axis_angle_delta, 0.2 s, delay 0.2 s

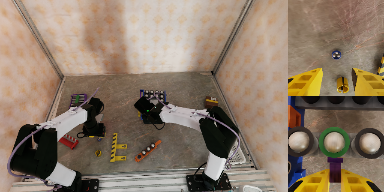R 321 -58 87, 49 -4 -87, -7 -100 0, 13. L 239 237 58, 0 0 -100, -6 -100 0, 41. Camera -119 16 833, 62 -4 -78, -5 -100 2

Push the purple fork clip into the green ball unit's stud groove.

right position: 1.4 -0.1 -0.1; rotation: -0.32 -0.87 -0.36 1.1; gripper: 0.0
left position: 0.0 0.0 0.0; gripper: 4.2
